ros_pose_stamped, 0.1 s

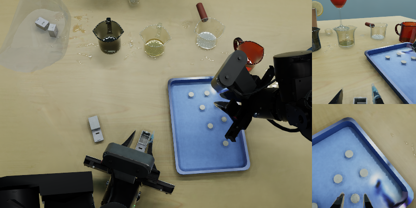R 303 -150 36, 38 56 -73, 82 -57 -1, 20. L 219 11 40, 95 -32 -8, -32 -95 -1, 32. Camera 2 12 711, 40 -4 -92, 0 -100 4
right_pose: {position: {x: 0.3025, y: -0.1498, z: 0.0360}, orientation: {x: -0.825, y: -0.431, z: -0.321, w: 0.174}}
right_gripper: {position: 0.0196}
left_pose: {position: {x: 0.2189, y: 0.0111, z: 0.0403}, orientation: {x: 0.724, y: -0.123, z: 0.671, w: 0.104}}
left_gripper: {position: 0.0317}

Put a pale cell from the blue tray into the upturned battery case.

right_pose: {position: {x: 0.3034, y: -0.1497, z: 0.0364}, orientation: {x: -0.826, y: -0.430, z: -0.323, w: 0.171}}
right_gripper: {position: 0.0200}
left_pose: {position: {x: 0.2193, y: 0.0098, z: 0.0545}, orientation: {x: 0.762, y: -0.128, z: 0.627, w: 0.098}}
left_gripper: {position: 0.0321}
